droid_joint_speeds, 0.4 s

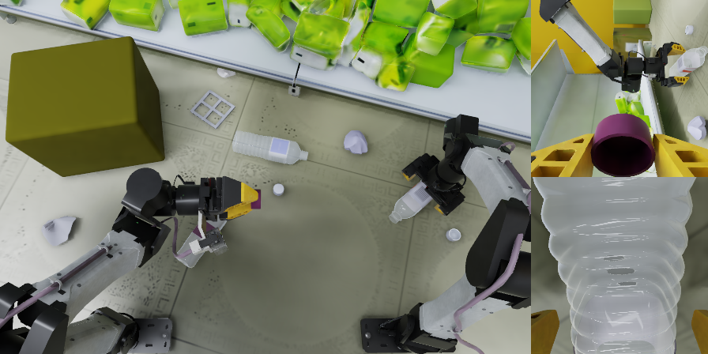R joints -14 109 71 -52 2 39, 328 -391 31, 0 -2 -100, -79 -61 2, 85. L joints -26 83 34 49 64 89, 244 27 245, 1 -100 0, -1 0 -100, 35. Camera 58 -1 893, 34 0 -94, 0 -100 0

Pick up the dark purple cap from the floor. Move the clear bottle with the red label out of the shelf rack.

[0.00, -0.01, -0.01, 0.01, 0.01, 0.01, 0.09, 0.00, 0.00, 0.00, 0.00, 0.00, 0.00, 0.76]
